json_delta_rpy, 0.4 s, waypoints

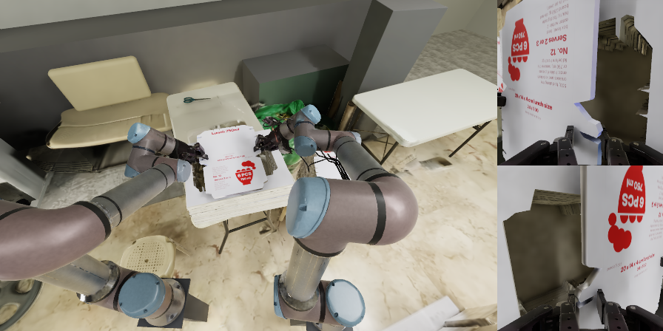R 595 -46 225, 11 64 -76, -19 76 62, 29. L 533 207 223, 27 -56 -78, -20 76 -62, 34. Camera -74 -39 958, 62 4 -79, 3 -100 -2

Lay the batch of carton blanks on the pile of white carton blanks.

{"right": {"position": {"x": 20.8, "y": -156.6, "z": 4.9}, "rotation": {"roll": -0.3, "pitch": -0.3, "yaw": -4.1}, "grip": 0.00}, "left": {"position": {"x": 39.3, "y": -155.1, "z": 5.9}, "rotation": {"roll": -0.1, "pitch": -0.3, "yaw": -4.1}, "grip": 0.00}}
